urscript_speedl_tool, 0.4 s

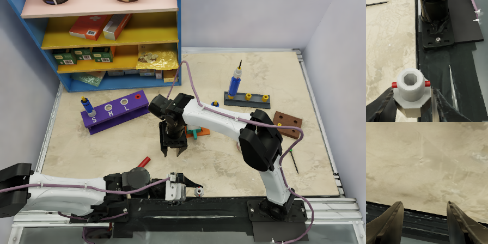R -40 868 358, -16 99 -2, 98 16 12, 37. L 48 780 193, 99 10 -1, -3 12 -99, 28. Camera 949, 0 87 49, 100 0 0

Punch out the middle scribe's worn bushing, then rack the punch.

speedl(in_tool([-0.014, -0.101, 0.035, -0.06, -0.10, 0.65]), a=5) # right
rq_move(144) # right
speedl(in_tool([0.000, 0.000, 0.000, 0.00, 0.00, 0.00]), a=5) # left
rq_move(255) # left
